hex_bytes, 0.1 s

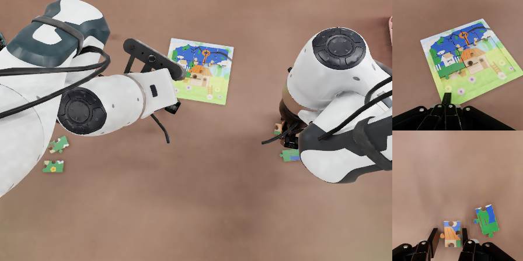R 202 851 305, 1 100 4, -18 4 -98, 38. L -61 846 390, 28 83 49, 84 4 -55, 0. Camera 866, 1 94 33, 100 -1 0

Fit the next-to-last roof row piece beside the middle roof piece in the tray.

80080080080080080096F800800800800800800FFA
